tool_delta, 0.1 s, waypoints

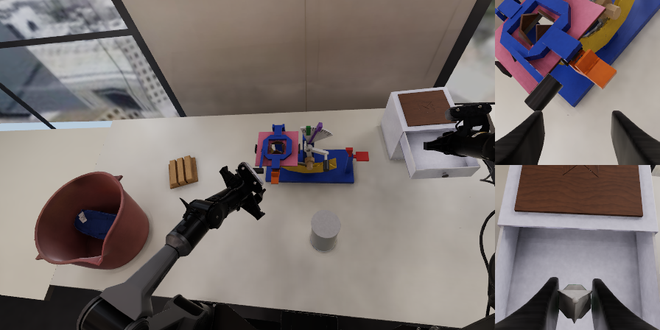R 410 688 440, 1 77 64, 100 0 -1, 21. L -108 696 361, 40 67 62, 57 35 -74, 51. Camera 892, -16 84 52, 98 18 0

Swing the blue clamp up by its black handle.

R499499500500501500479 L499486497517510526501
